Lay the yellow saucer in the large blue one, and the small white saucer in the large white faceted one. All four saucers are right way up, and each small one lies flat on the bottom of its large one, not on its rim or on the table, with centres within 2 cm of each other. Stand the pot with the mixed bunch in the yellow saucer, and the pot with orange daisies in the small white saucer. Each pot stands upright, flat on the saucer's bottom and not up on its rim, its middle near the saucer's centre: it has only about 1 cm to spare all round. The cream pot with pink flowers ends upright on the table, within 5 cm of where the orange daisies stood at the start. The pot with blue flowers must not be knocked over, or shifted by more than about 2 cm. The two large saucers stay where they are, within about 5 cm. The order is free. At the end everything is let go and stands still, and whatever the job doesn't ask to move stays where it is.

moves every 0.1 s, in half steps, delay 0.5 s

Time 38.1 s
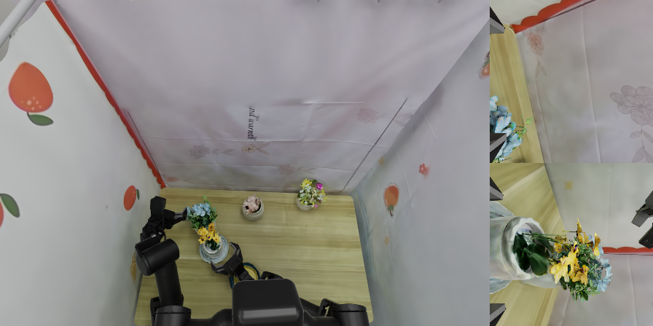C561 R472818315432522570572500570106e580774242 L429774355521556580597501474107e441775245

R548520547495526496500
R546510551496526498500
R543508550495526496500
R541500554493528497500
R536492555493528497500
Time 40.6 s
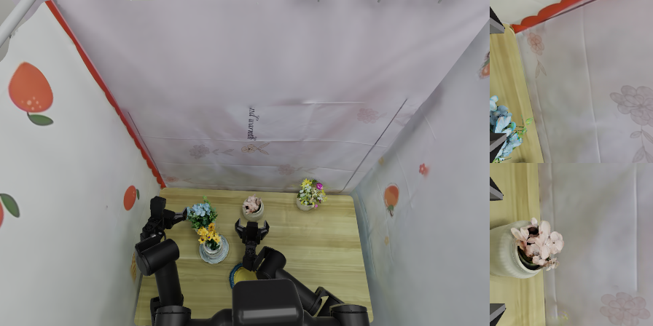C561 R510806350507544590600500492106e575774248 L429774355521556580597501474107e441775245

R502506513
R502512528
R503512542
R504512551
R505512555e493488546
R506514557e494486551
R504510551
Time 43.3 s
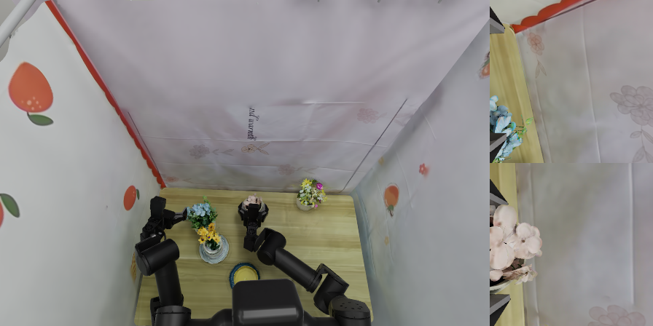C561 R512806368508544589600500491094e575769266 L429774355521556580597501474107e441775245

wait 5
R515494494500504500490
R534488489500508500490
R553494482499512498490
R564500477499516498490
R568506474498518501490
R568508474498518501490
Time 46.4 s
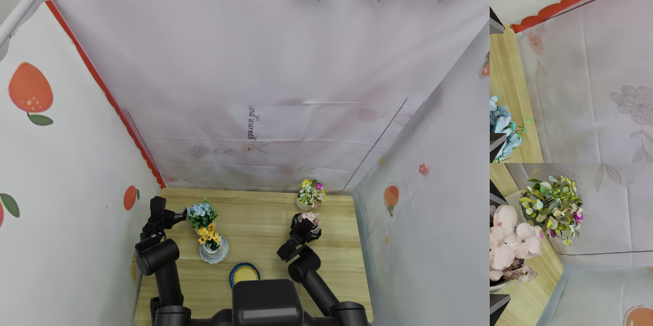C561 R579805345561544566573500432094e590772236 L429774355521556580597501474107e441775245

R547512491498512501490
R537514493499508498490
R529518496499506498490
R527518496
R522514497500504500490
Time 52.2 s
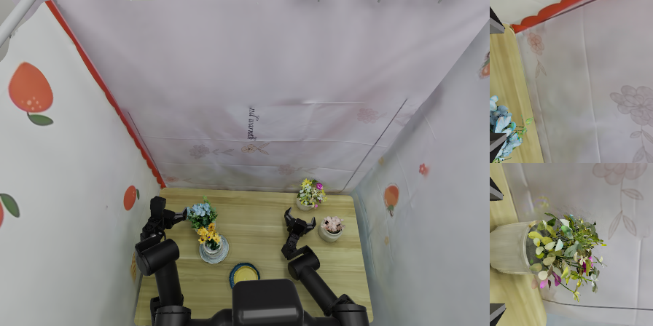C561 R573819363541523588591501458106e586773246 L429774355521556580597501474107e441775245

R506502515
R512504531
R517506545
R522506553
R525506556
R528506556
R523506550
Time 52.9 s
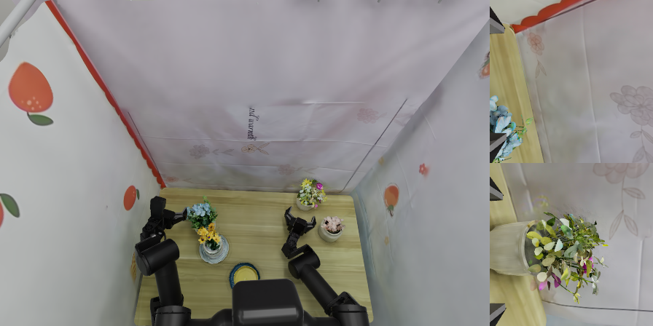C561 R573819365541523588591500458106e587772248 L429774355521556580597501474107e441775245

R521504544
R515502531
R511502522
R505502511500500500460e503492518
R501500504500500500460e507494510
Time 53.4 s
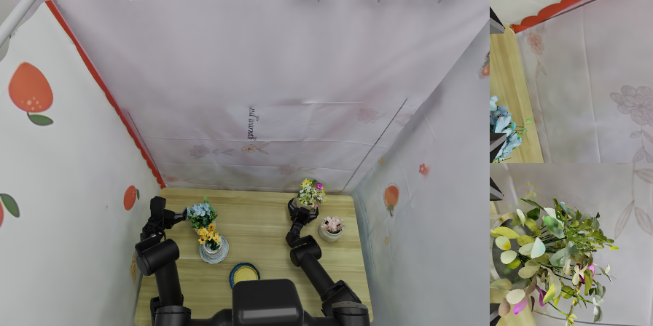C561 R579822378540523589591500458106e583771258 L429774355521556580597501474107e441775245

R500498503500498497460
R500498500502500499460
R500498500500500500460
R498500501500500500460
R498488497
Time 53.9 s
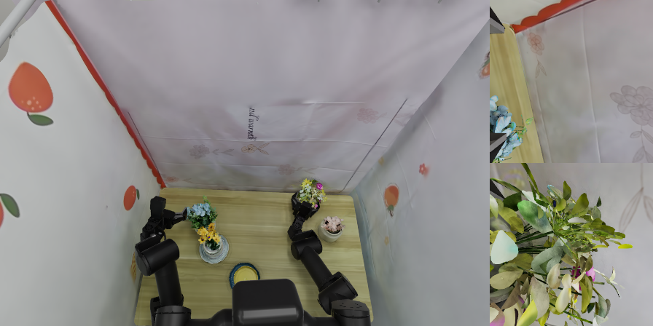C561 R582823384541523588591501458093e580769265 L429774355521556580597501474107e441775245

R497476495
R496462491
R495458489
R495474493
R496492498
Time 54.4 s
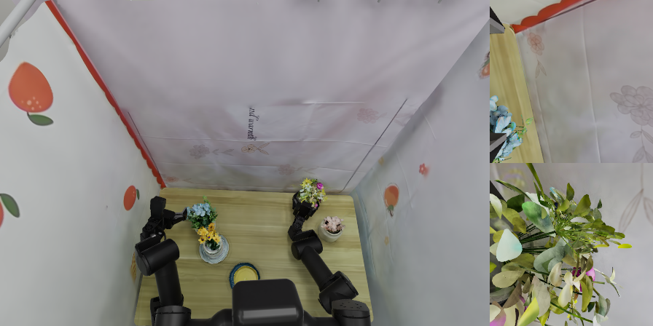C561 R582822384541523588591500458089e581769265 L429774355521556580597501474107e441775245

hold
hold
hold
R483494493500492500490
R465490488500482500490
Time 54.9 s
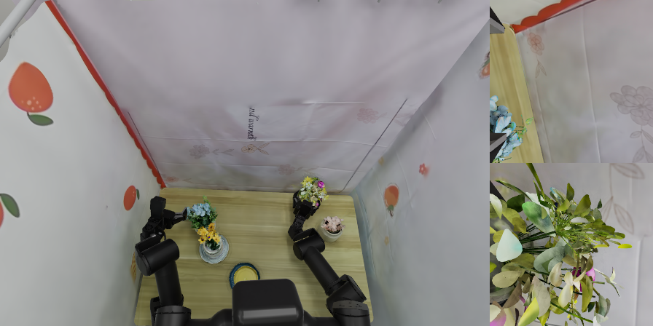C561 R581815383541522589591500458089e587769261 L429774355521556580597501474107e441775245

R446494482500474500490
R438500478500468500490
R431506475500466500490
R434506476500468500490
R431506475500468500490
R434506476500468500490
R434506473500466500490
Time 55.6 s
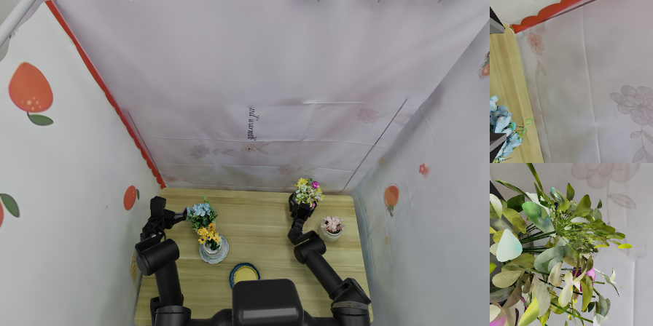C561 R573814380528523593596500472089e591769258 L429774355521556580597501474107e441775245

R433502471502466499490e507502483
R435502467502468499490e505502482
R440504467500470500490
R440502464500468500490
R440500464500466500490
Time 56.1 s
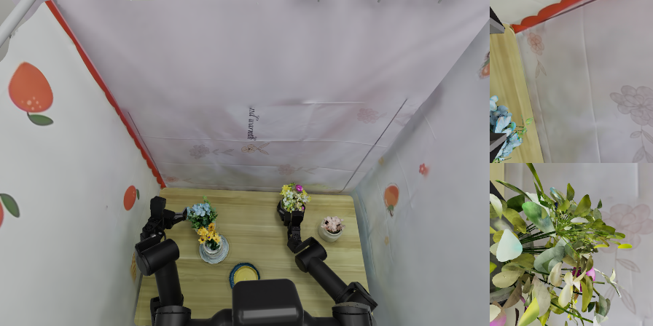C561 R555816374498523597600501502089e596768254 L429774355521556580597501474107e441775245

R441498461500466500490
R442494460502468499490
R442492460503468500490
R443492457501466502490
R446492455500468500490e505498494
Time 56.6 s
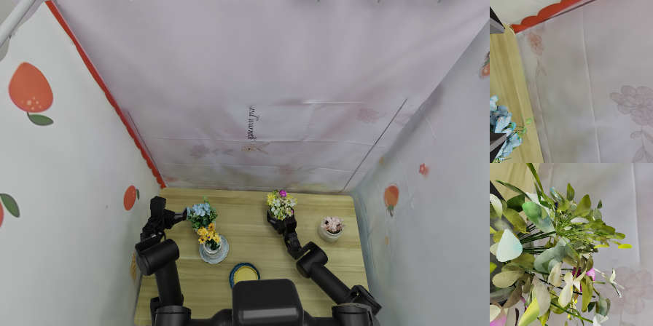C561 R538817365469523592595500532089e599767251 L429774355521556580597501474107e441775245

R449490455502468499490e504500495
R452492453501468502490
R453494450501468502490
R454492449502468499490
R455490446502466499490
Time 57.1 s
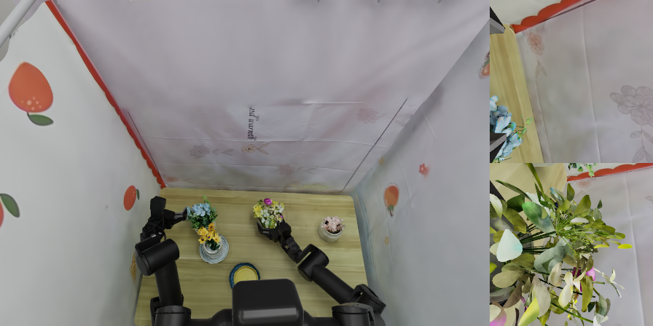C561 R523816353442523578580501559089e603765251 L429774355521556580597501474107e441775245

R459490446503466500490
R462492443501466502490
R466494441500466500490
R470494440502466499490
R473492438503466500490
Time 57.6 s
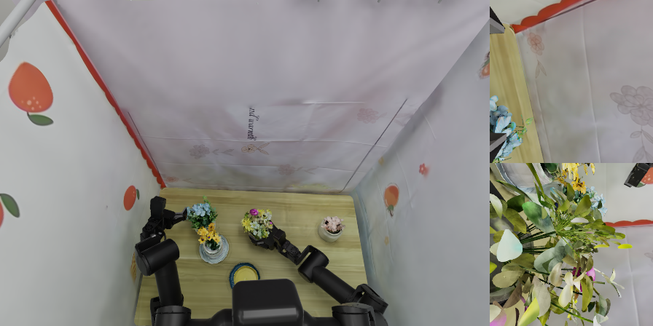C561 R510815340421523557559501581089e604764251 L429774355521556580597501474107e441775245

R477492436501466502490e499500498
R483494434500466500490e499502496
R485494434500468500490
R490494434501468502490
R493496431501468502490
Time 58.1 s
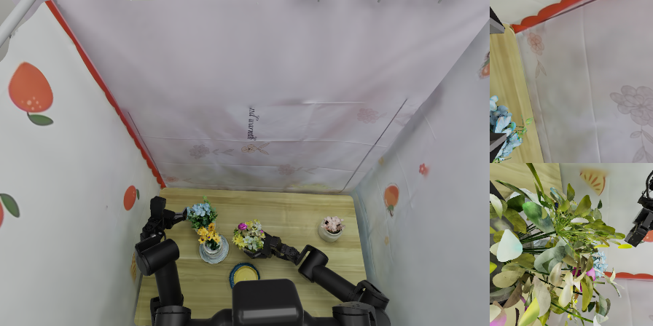C561 R501814323407523530531501595089e606763254 L429774355521556580597501474107e441775245

R496500432502468499490
R496502432502468499490
R495502437501470502490
R496506446500474500490
R496506459500480500490
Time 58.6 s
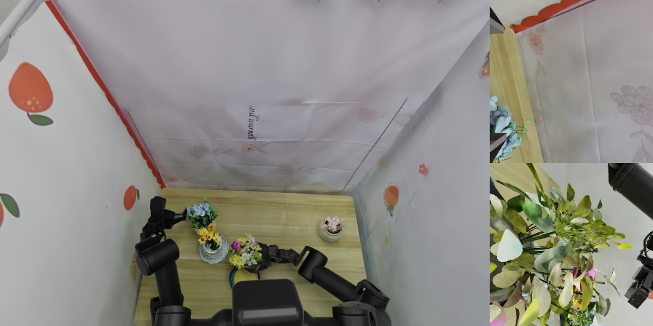C561 R497813305402522499500501600089e606763254 L429774355521556580597501474107e441775245

R496512473501486502490e483512497
R496520483500490500490
R496520488500494500490
R498516490
R499514491500496500490
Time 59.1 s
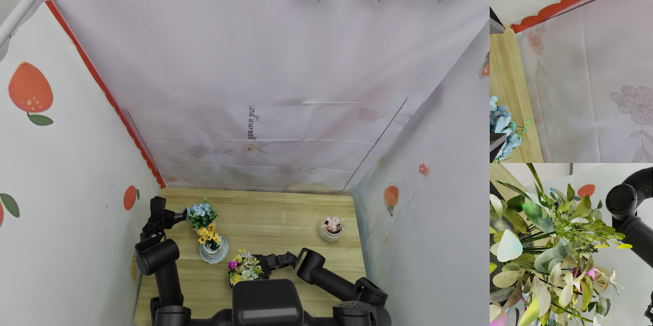C561 R496814288406523474473501596089e606762256 L429774355521556580597501474107e441775245

R498512494
R497510500
R498510501
R498512501
R498512501
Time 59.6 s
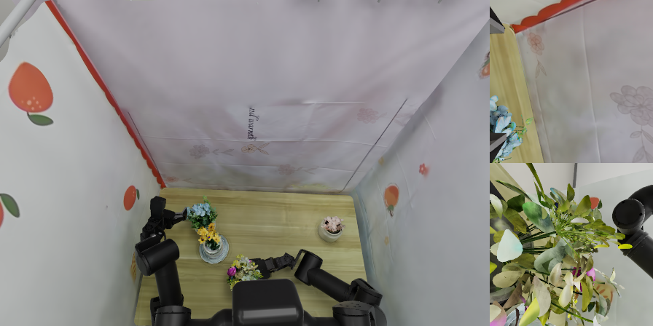C561 R496818284408523467466500594089e603764256 L429774355521556580597501474107e441775245

R498506501
R498504501
R498504501
hold
hold
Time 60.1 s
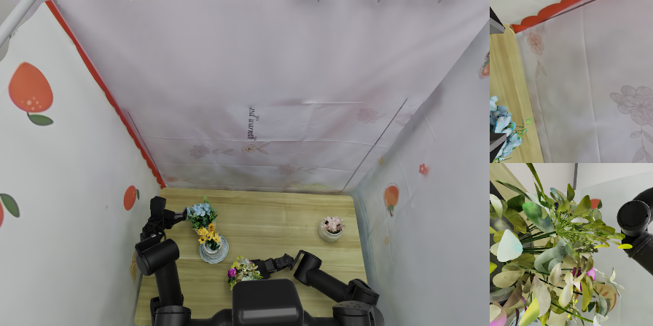C561 R496821283409522466466500594089e601765256 L429774355521556580597501474107e441775245

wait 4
R502504499500500500519
R502504499500500500519
R502502499499500498516
R500496500500500500505
R500496500
hold
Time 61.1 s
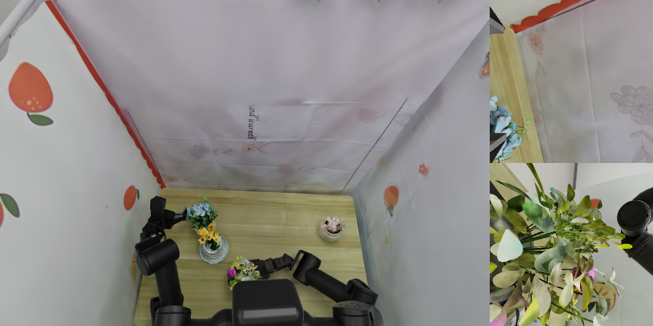C561 R495821283408522466465500594089e600766256 L429774355521556580597501474107e441775245

hold
R521496509
R542494517
R549492521
R544492520
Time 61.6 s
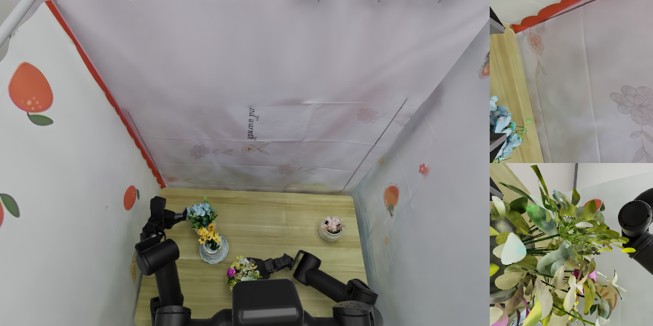C561 R495821283409522466465500594106e600766256 L429774355521556580597501474107e441775245

R539494517
R524496513
R520496511
R520494511
R520496511
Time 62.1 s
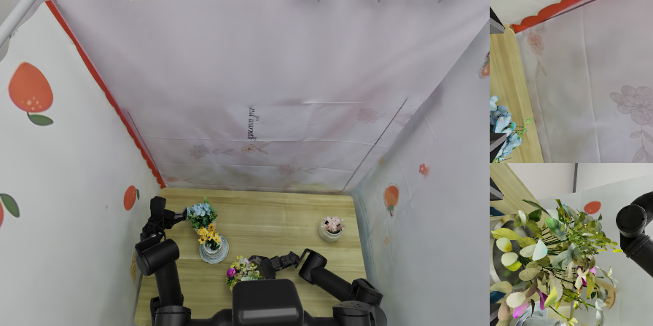C561 R503820285409522466465500594106e603764256 L429774355521556580597501474107e441775245

R514496510
R513498508
R513498508
R513498508
R511496509
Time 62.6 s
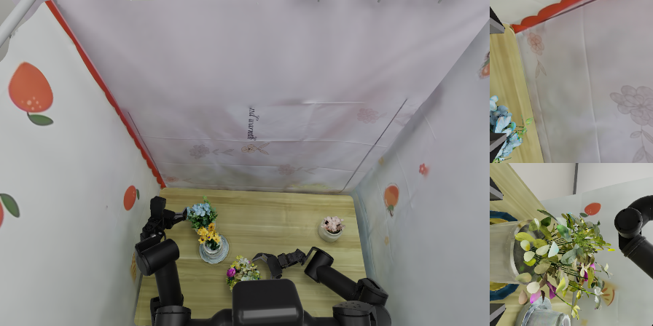C561 R509819288409522466465500594106e606762256 L429774355521556580597501474107e441775245

R510496507
R506498505
R502498503
hold
hold
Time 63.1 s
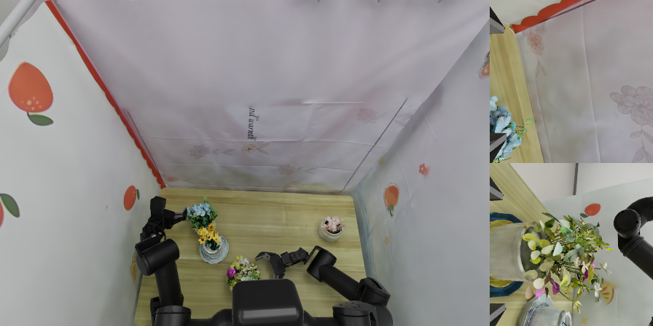C561 R512819289409522466465500594106e608761256 L429774355521556580597501474107e441775245

hold
hold
hold
hold
hold
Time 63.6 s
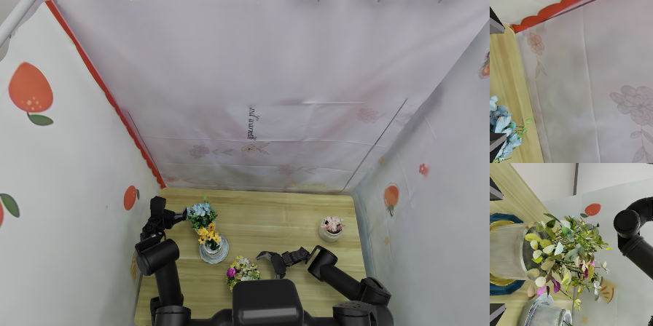C561 R513818289409523466465500594106e608761256 L429774355521556580597501474107e441775245

hold
hold
hold
hold
hold
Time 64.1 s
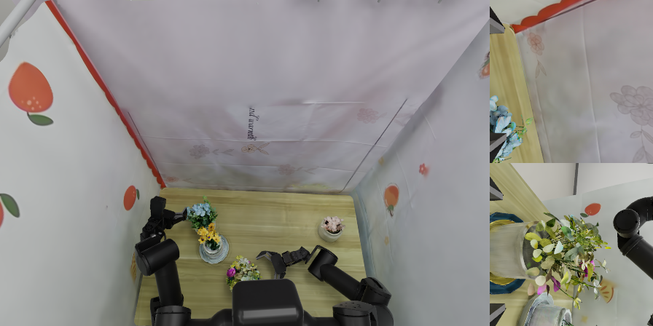C561 R513818290409523466465500594106e608761256 L429774355521556580597501474107e441775245

hold
hold
hold
hold
hold
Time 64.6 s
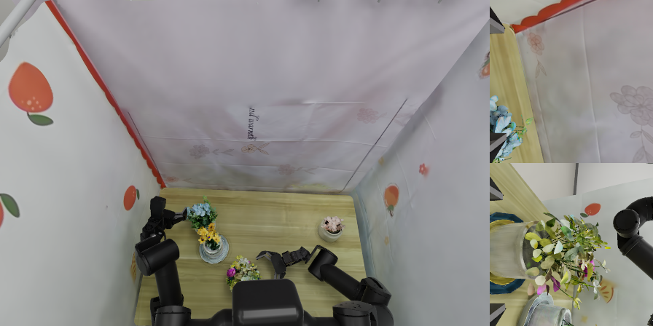C561 R513818290409522466465500594106e608761256 L429774355521556580597501474107e441775245

done
